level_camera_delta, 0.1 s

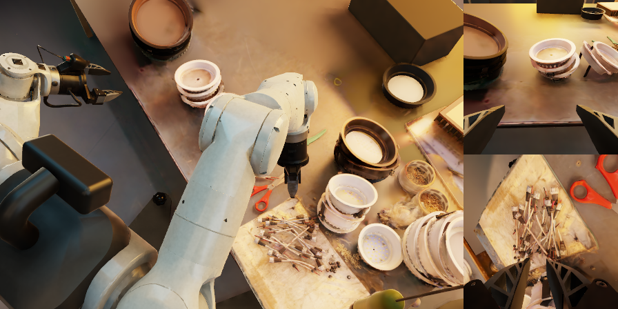R 161 880 358, 9 83 -56, 12 55 83, 18. L -346 851 675, 72 57 40, 49 -1 -87, 80. Camera 1019, 0 89 46, 100 0 0

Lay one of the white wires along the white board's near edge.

R503499464518471504499
